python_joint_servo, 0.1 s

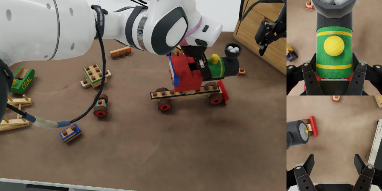R joints -44 -11 46 -113 5 105 0, 519 -322 251, 0 -1 -100, 5 -100 1, 80. L joints -21 24 -27 -97 -8 139 42, 530 -139 160, 10 -41 -90, -98 -21 -1, 67. Camera -7 -2 703, 61 9 -79, 9 -100 -4
right.servo_j([-0.768, -0.197, 0.807, -1.981, 0.094, 1.837, -0.001])
right.gripper.move(0.080)
left.servo_j([-0.371, 0.414, -0.468, -1.701, -0.140, 2.433, 0.727])
left.gripper.move(0.067)

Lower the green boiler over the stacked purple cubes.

left.servo_j([-0.372, 0.427, -0.470, -1.696, -0.141, 2.443, 0.730])
left.gripper.move(0.026)
